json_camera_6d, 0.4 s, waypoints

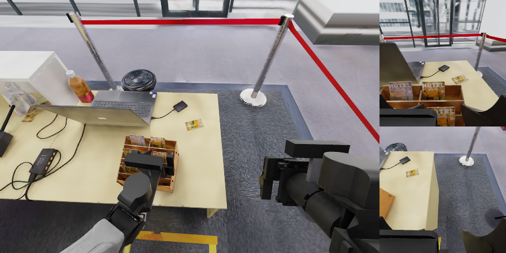R 224 144 403, 4 -20 98, 100 2 -4, 74. L -104 99 552, 13 -72 68, 99 11 -7, 74. Camera 644, 0 -57 -82
{"right": {"position": [0.224, 0.144, 0.403], "rotation": [0.012, -0.980, -0.200, 0.999, 0.019, -0.035], "gripper": 0.074}, "left": {"position": [-0.104, 0.099, 0.552], "rotation": [0.028, -0.687, -0.726, 0.992, 0.110, -0.067], "gripper": 0.074}}

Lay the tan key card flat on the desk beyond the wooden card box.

{"right": {"position": [0.224, 0.145, 0.404], "rotation": [0.012, -0.980, -0.199, 0.999, 0.019, -0.035], "gripper": 0.074}, "left": {"position": [-0.104, 0.099, 0.552], "rotation": [0.023, -0.679, -0.734, 0.991, 0.112, -0.072], "gripper": 0.063}}
